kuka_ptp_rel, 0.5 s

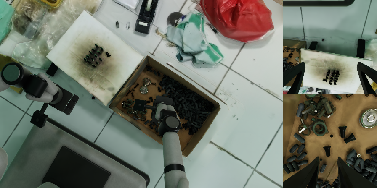R joints -37 28 -64 -67 -22 6 -54, 437 -138 47, -6 16 -99, 95 31 -1, 31. L joints -4 72 -7 -141 -23 -51 -91, 302 171 275, -2 -5 -100, 0 100 -5, 89. Camera 370 -105 1462, 6 4 -100, 49 -87 0

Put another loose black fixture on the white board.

R: PTP_REL {A1 1.55, A2 -2.86, A3 1.65, A4 5.00, A5 -2.91, A6 -2.59, A7 -0.05}
R: GRIP(31.8)
